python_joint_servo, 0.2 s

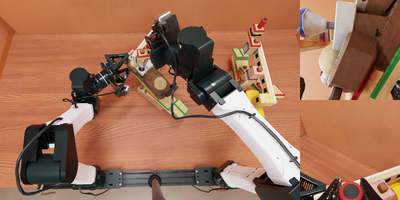R joints 33 87 85 -14 -2 0, 406 21 377, 79 54 -28, 57 -82 0, 17. L joints 0 97 42 54 53 91, 418 113 220, 60 -80 -1, -1 0 -100, 96. Camera 60 34 796, 34 -1 -94, -3 -100 0
right.servo_j([0.581, 1.518, 1.476, -0.245, -0.031, -0.003])
right.gripper.move(0.017)
left.servo_j([-0.004, 1.700, 0.735, 0.942, 0.920, 1.580])
left.gripper.move(0.096)

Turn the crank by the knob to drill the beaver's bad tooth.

right.servo_j([0.598, 1.462, 1.418, -0.242, -0.050, -0.009])
right.gripper.move(0.014)
left.servo_j([-0.008, 1.695, 0.734, 0.936, 0.943, 1.581])
